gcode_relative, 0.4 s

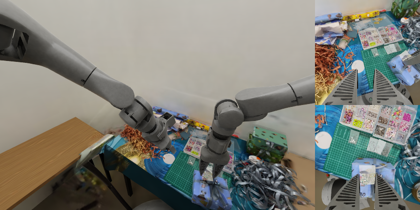R 224 -203 115, 0 -1 -100, -22 -98 1, 43. L 313 -36 175, 33 -37 -87, -74 -67 0, 45. Base. Camera -118 25 675, 86 0 -51, 0 -100 0

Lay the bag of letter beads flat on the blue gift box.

T1 G91 G1 X-49.9 Y-22.9 Z-1.9 A0.0 B-0.1 C-1.4 S39.0
T2 G91 G1 X0.0 Y0.0 Z0.0 A0.0 B0.0 C0.0 S45.9
